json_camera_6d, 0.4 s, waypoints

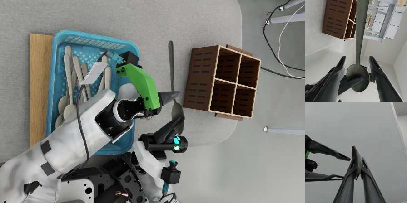R 56 43 573, 51 -64 -57, 80 9 60, 7. L 30 -15 557, 65 -21 73, 71 -16 -68, 35. Camera 716, 48 4 -88
{"right": {"position": [0.056, 0.043, 0.573], "rotation": [0.331, 0.759, -0.561, 0.797, 0.094, 0.597], "gripper": 0.007}, "left": {"position": [0.030, -0.015, 0.557], "rotation": [-0.263, -0.964, -0.047, 0.713, -0.162, -0.682], "gripper": 0.035}}

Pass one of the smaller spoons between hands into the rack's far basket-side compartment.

{"right": {"position": [0.123, 0.035, 0.587], "rotation": [0.439, 0.543, -0.716, 0.792, 0.142, 0.593], "gripper": 0.000}, "left": {"position": [0.010, -0.004, 0.538], "rotation": [-0.101, -0.971, -0.217, 0.680, 0.092, -0.727], "gripper": 0.035}}
